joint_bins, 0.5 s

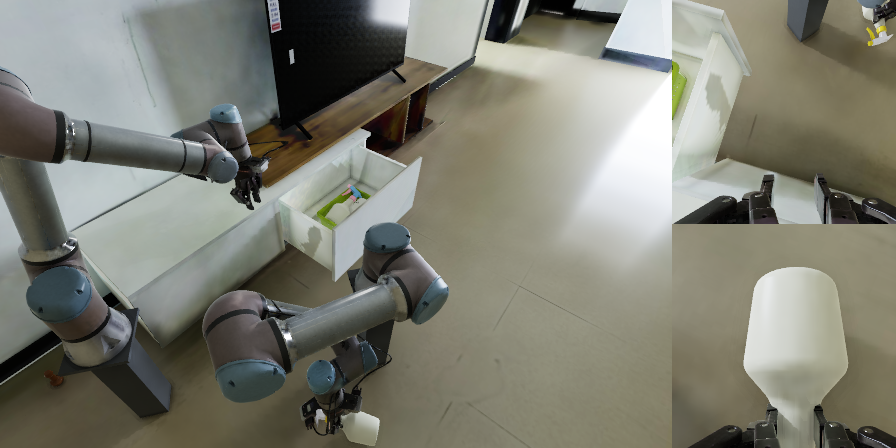R joints 195 -5 138 -215 -83 43, -218 -216 67, -8 -16 -98, -89 46 0, 29. L joints 26 -78 109 -125 -97 -116, 333 -49 541, -8 -9 -99, -80 60 1, 36. Camera -603 -117 1314, 70 -16 -69, -22 -98 0

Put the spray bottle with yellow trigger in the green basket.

127 128 129 128 128 128 1 128 128 128 128 128 128 104
